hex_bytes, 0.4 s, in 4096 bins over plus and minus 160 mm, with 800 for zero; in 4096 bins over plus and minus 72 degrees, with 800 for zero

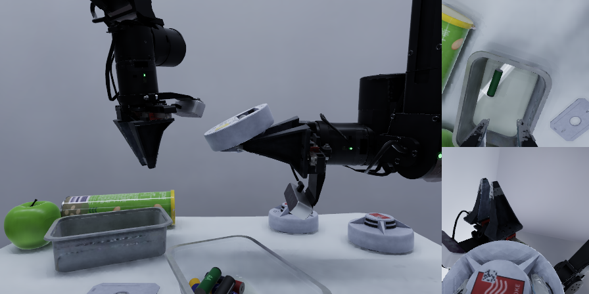R 39 9 390, -99 -3 12, -12 19 -97, 44. L -118 34 443, 5 98 17, 62 10 -78, 20. Camera 183, 0 4 100, 100 2 0

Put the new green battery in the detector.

800800800800800800FFF70A790AED81A75D9ABC5D
